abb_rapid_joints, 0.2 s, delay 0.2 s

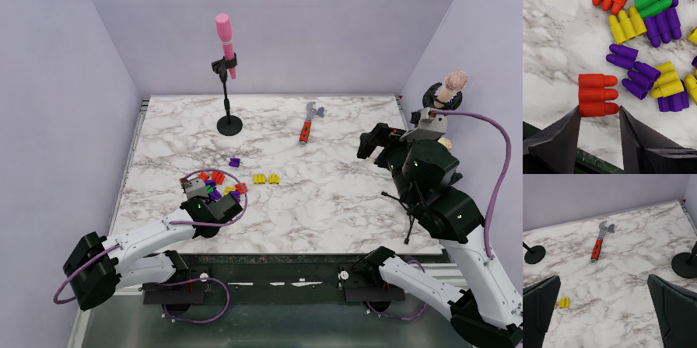R joints 33 45 73 -38 35 17, 242 -251 403, 99 -4 -15, -7 -98 -18, 87. L joints -52 63 38 -59 -43 -72, 171 235 84, 60 36 -71, 42 -90 -10, 36. Camera -174 46 947, 51 -1 -86, -1 -100 0
T_ROB_R: MoveAbsJ [33.4,45.4,72.6,-38.3,35.1,17.4], vmax, fine, tool0;
T_ROB_R: g_MoveTo 87.0;
T_ROB_L: MoveAbsJ [-52.5,63.1,38.1,-58.7,-43.2,-72.5], vmax, fine, tool0;
T_ROB_L: g_MoveTo 35.8;

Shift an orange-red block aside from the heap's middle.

T_ROB_L: MoveAbsJ [-62.2,56.0,25.9,-58.2,-52.8,-87.5], vmax, fine, tool0;
T_ROB_L: g_MoveTo 20.6;
